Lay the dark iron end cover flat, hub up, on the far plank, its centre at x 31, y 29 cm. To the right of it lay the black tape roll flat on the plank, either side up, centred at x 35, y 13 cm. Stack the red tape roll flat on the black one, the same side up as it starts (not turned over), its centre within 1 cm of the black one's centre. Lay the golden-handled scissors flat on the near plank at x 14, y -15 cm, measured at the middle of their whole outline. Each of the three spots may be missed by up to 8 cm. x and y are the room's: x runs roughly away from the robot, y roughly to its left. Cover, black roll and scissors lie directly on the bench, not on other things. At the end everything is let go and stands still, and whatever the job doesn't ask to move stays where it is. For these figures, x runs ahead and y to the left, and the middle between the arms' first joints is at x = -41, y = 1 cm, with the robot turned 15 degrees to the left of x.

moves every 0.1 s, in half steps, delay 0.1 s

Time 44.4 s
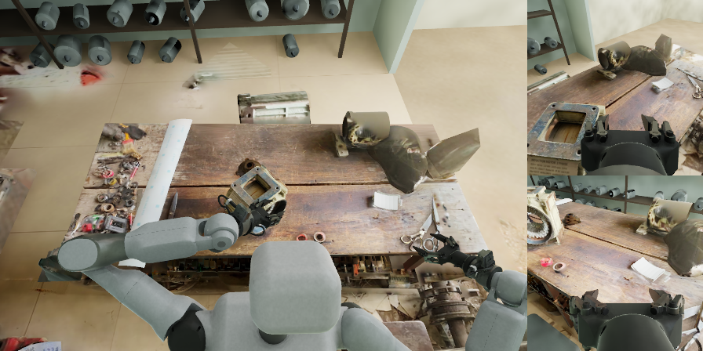C557 R639776351459560568585499552090e622750224 L507743371556557560572501431061e377696314

R463500552500494490500e521466514
R449506562498492490500e527456524
R434512573498492488500e532450531
R414522575498490488500e534446539
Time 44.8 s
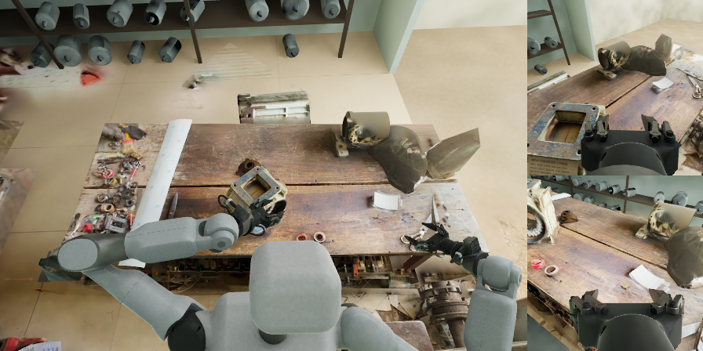C557 R633776363462562569584492554090e627744228 L507743371556557560572501431061e377696313

R395534572496488489500e535444546
R382546567494488491500e535444555
R366558555493486493500e534446563
R357570539491486496500e531452568
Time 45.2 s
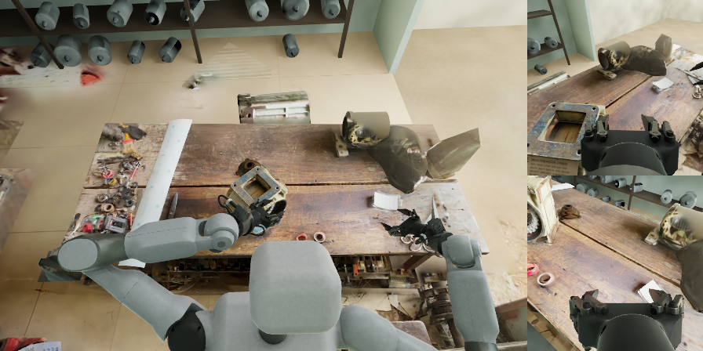C557 R613782379463565566580486558090e633733237 L507743371556557560572501431061e377696313

R351578521490488500500e527458570
R350584501486490501500e524466573
R355586484486490501500e520474574
R360584469486490503500e515482570
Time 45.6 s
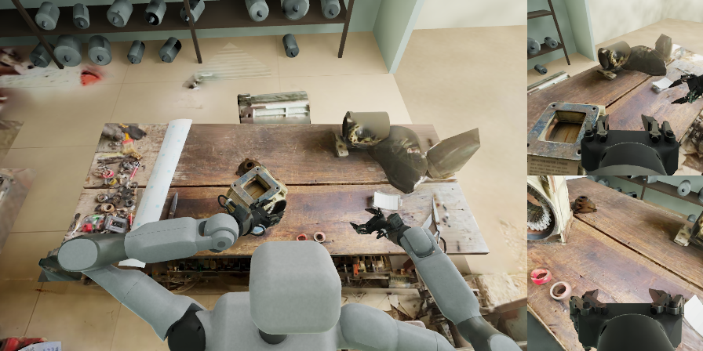C557 R586796384461569561577489562090e638726250 L507743371556557560572501431061e377696313

R374580454484494503500e512490567
R387572448484494503500e509496561
R403560447484494503500e506500554
R424548451486496503500e504502544
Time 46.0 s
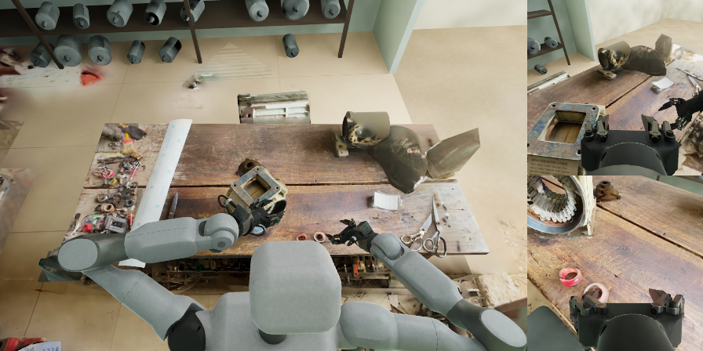C557 R564810377459574553576496565090e640723262 L507743371556557560572501431061e377696313

R444536460490496502500e502502530
R466522472494498501500e501502518
R483510487e499502508
R493504495
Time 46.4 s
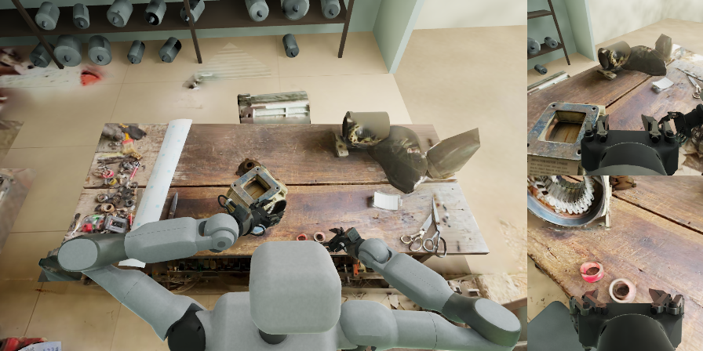C557 R554816370457576548575500566090e641724268 L507743371556557560572501431061e377696313

hold
hold
hold
R498502502500500500478
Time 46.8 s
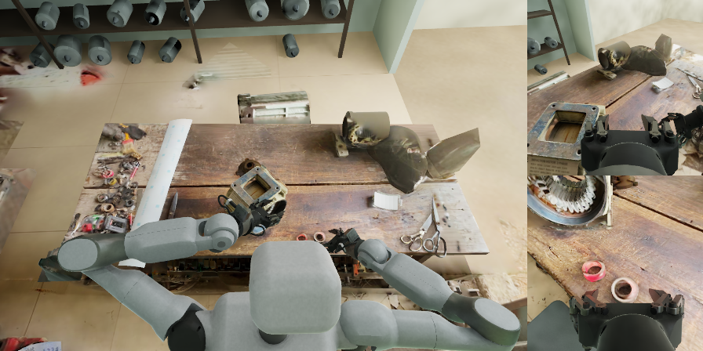C557 R554817370457577548575501566090e641724268 L507743371556557560572501431061e377696313

R498508502500500500478
R499510504500500500485
R498514502
R498514502
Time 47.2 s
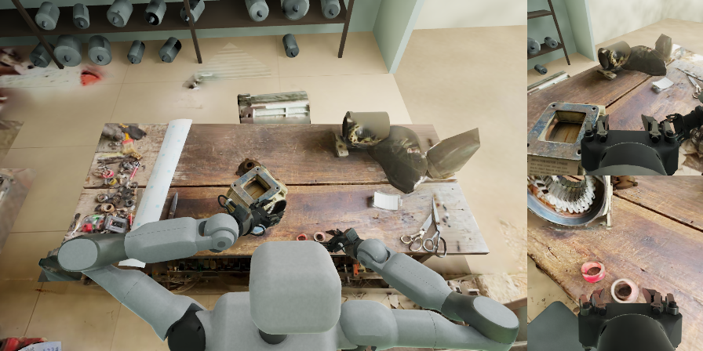C557 R553817371457576548575500566069e641724269 L507743371556557560572501431061e377696313

R500514500
R500514502
R500516502
R500514502
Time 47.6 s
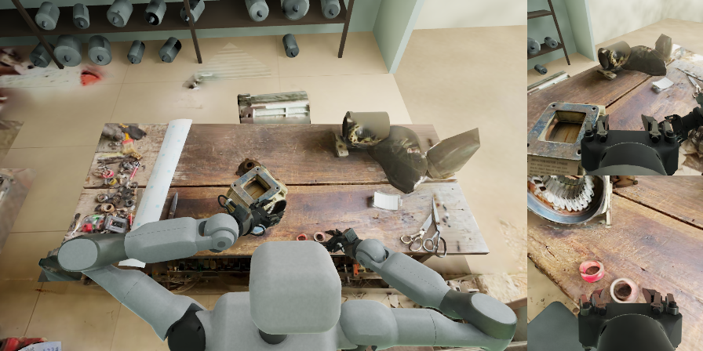C557 R553820371457576548575500566069e641725271 L507743371556557560572501431061e377696313

R500514500
R498514502
R500512500
R500508498
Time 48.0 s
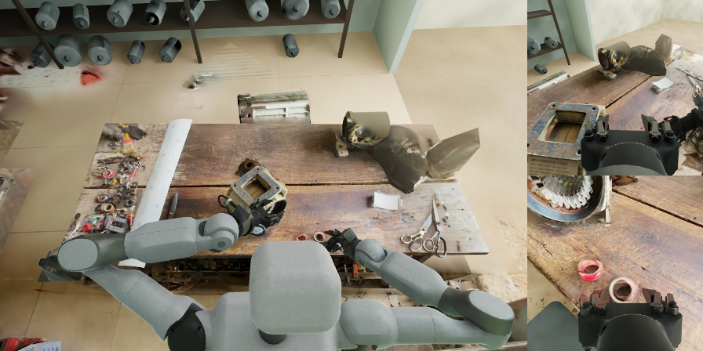C557 R553822372457576548575500566069e641725273 L507743371556557560572501431061e377696313

R502504498
hold
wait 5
R500502500500500500460
R500500500500500500460
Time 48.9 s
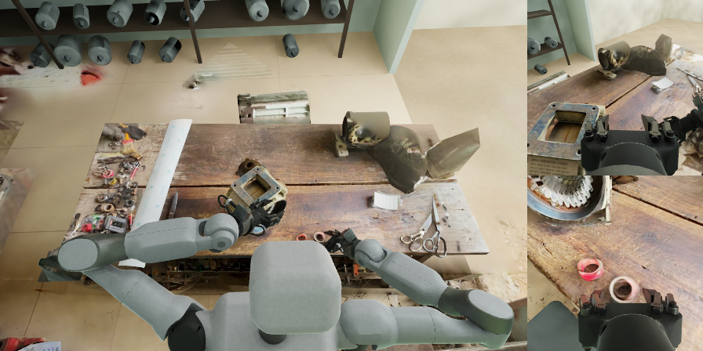C557 R553822372457576548575500566063e641725273 L507743371556557560572501431061e377696313

R500500500500500500460
R500500500500500500460
R500500500500500500460
R500500500500500500460
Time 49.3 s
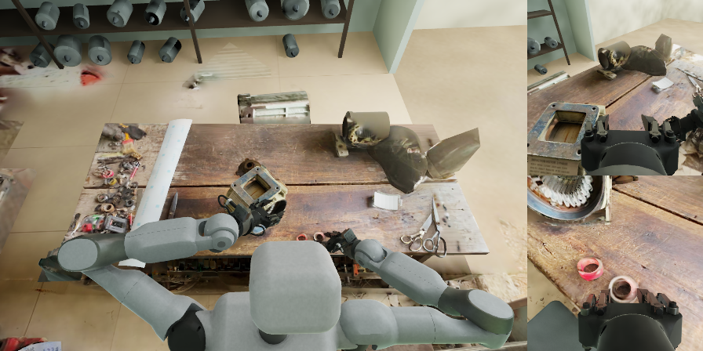C557 R553822372457576548575500566046e641725273 L507743371556557560572501431061e377696313

R498474509
R497448515
R488428555
R483426586
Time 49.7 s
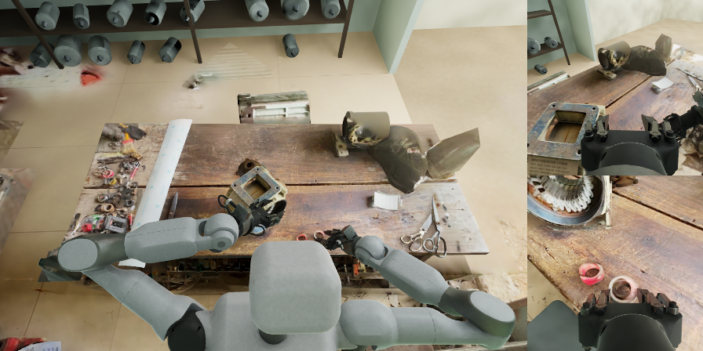C557 R553817374457577547575501566046e641726274 L507743371556557560572501431061e377696313

R477424604
R474426602
R472426603
R472426603
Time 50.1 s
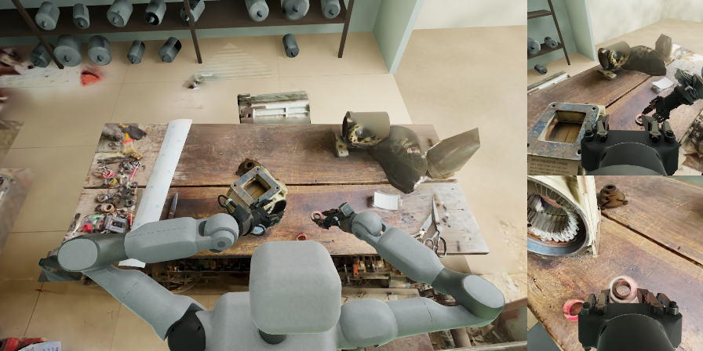C557 R550804392458577547576501565046e639727287 L507743371556557560572501431061e377696313

R474424602
R479422604
R481430593
R482440581
